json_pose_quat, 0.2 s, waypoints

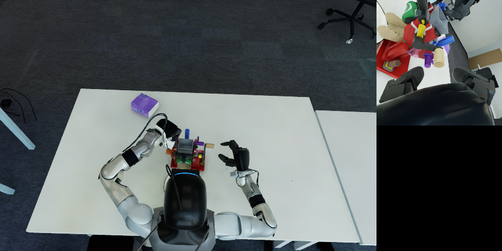R 323 -156 179, 52 82 -25, 50 -5 86, 45, tips -16 57 131, -17 111 128, -50 43 60. L 346 66 190, -6 -5 -100, 71 -71 0, 25, tips 7 65 124, 9 97 130, 45 40 55. Camera -152 3 1053, 56 -1 -83, 2 -100 3
{"right": {"position": [0.323, -0.156, 0.179], "rotation": [0.031, 0.391, 0.688, 0.610], "gripper": 0.045, "thumb": [-0.016, 0.057, 0.131], "index": [-0.017, 0.111, 0.128], "middle": [-0.050, 0.043, 0.060]}, "left": {"position": [0.346, 0.066, 0.190], "rotation": [0.013, 0.923, 0.383, -0.036], "gripper": 0.025, "thumb": [0.007, 0.065, 0.124], "index": [0.009, 0.097, 0.130], "middle": [0.045, 0.040, 0.055]}}

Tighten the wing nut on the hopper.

{"right": {"position": [0.323, -0.156, 0.178], "rotation": [0.031, 0.391, 0.688, 0.611], "gripper": 0.041, "thumb": [-0.016, 0.056, 0.131], "index": [-0.018, 0.112, 0.128]}, "left": {"position": [0.346, 0.066, 0.191], "rotation": [0.016, 0.922, 0.386, -0.035], "gripper": 0.000, "thumb": [0.006, 0.068, 0.123], "index": [0.008, 0.095, 0.129]}}
